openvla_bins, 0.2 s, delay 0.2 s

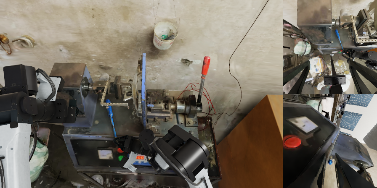R -104 211 877, -88 -9 47, -41 -37 -84, 25. L -256 53 627, 6 9 99, 100 3 -6, 98. Camera 861, -3 -53 -85

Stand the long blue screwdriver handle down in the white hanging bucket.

128 127 128 128 128 128 0 128 128 128 128 128 128 255
